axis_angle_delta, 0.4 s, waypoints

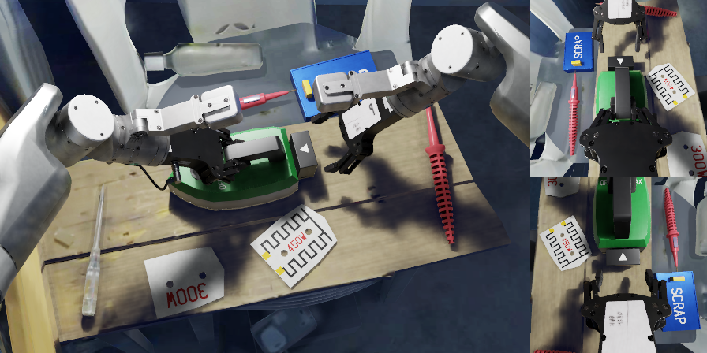R 493 -111 120, 0 64 -77, 100 0 0, 70. L 491 24 151, 0 -73 -68, -100 0 1, 22. Camera 124 68 1119, 32 -7 -95, -22 -97 0

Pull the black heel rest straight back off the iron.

right position: -0.2 3.4 -3.8; rotation: 0.99 0.11 -0.02 0.5
left position: -0.1 0.1 -0.2; rotation: 0.79 0.61 0.05 0.6; gripper: 0.0
